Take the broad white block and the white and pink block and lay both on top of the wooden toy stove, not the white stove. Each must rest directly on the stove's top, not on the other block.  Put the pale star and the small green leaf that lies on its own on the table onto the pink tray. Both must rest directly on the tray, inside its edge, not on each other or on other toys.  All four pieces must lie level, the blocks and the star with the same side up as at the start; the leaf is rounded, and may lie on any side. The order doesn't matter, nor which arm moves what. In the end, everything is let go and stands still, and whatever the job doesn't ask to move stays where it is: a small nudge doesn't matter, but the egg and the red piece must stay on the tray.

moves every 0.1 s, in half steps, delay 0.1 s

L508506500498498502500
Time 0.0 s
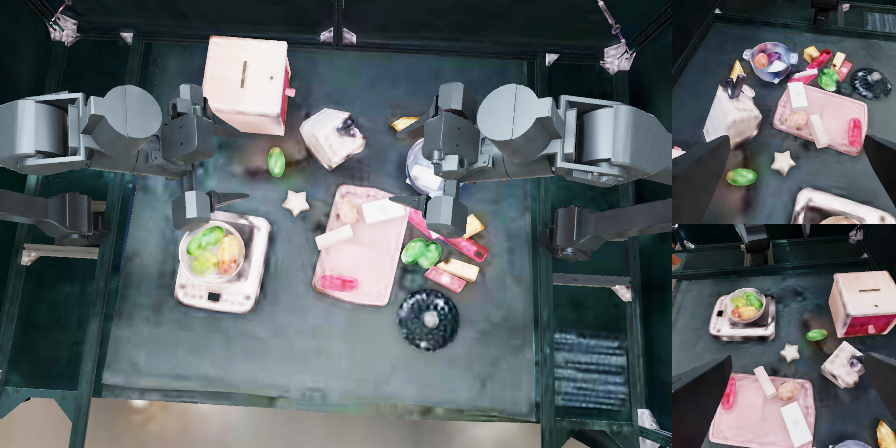C579 R516652301422562511514501599086 L463660305576565507510499401087

L526524495496496506500
L550548489493492512500
L571574484491488519500
L583596478491486523500
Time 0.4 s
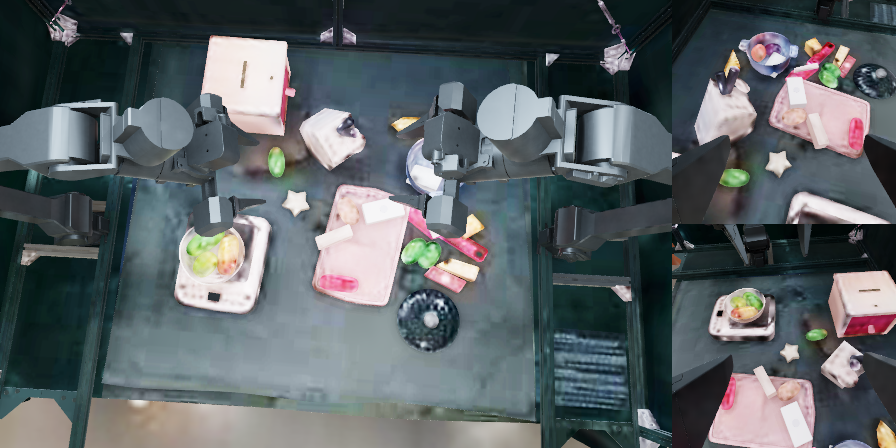C579 R516652301422562511514501599086 L472670303570571508515496401087

L584614467493484524500
L580628462493482524500
L568636458495482524500
L556632457499482520500
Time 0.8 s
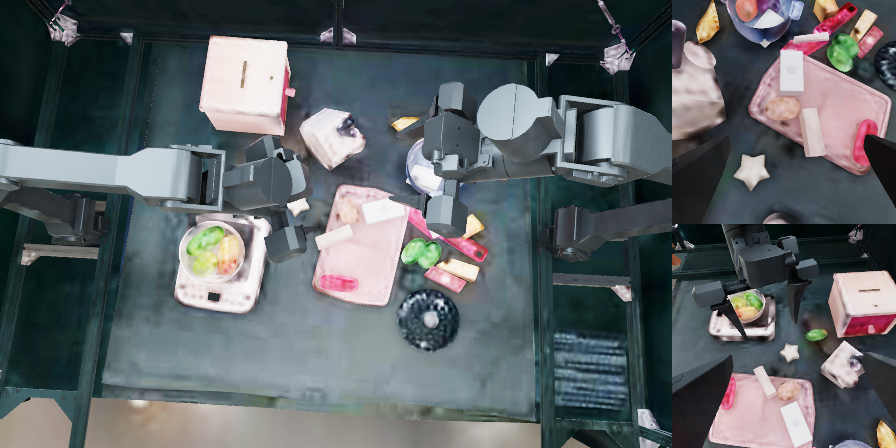C579 R516652301422562511514501599086 L488695296555582512527495404087

L540618462501484518500
L526592469503488512500
L515556483500492508500
L506522496
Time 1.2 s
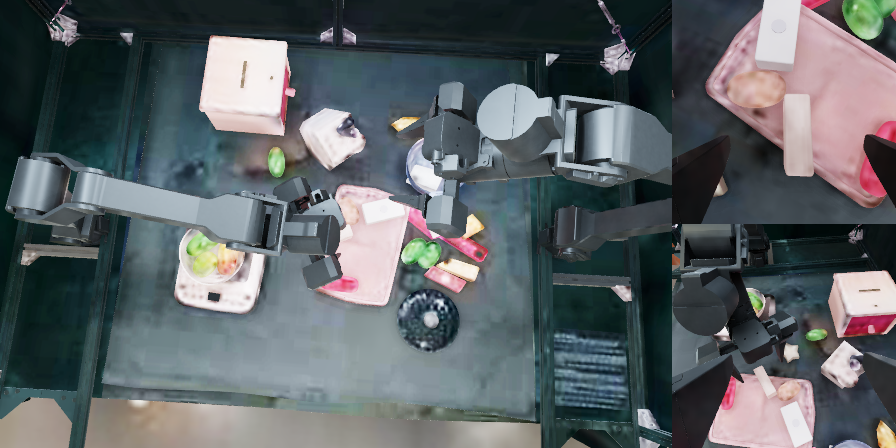C579 R516652301422562511514501599086 L493715289546587517535500407087

L502504500
hold
hold
hold
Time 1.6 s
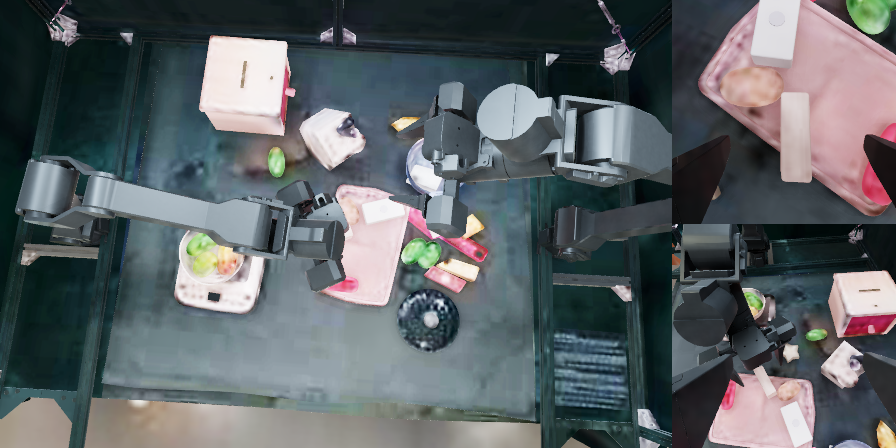C579 R516652301422562511514501599086 L494715289545588517536500407087

hold
L506522502
L516566505500502500500
L518578505
L508546504
L504510500
